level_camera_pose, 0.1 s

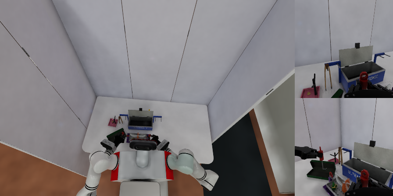R 33 1279 446, -64 33 70, 74 1 67, 18. L -184 1274 460, 41 34 84, 90 -2 -43, 18. Camera 1447, 1 84 54, 100 -1 0
R508820362436533570574501567018 L454819365541534584590498457018

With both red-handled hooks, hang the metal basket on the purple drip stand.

R516823363437534570574500567000 L454812367537536586592499461000
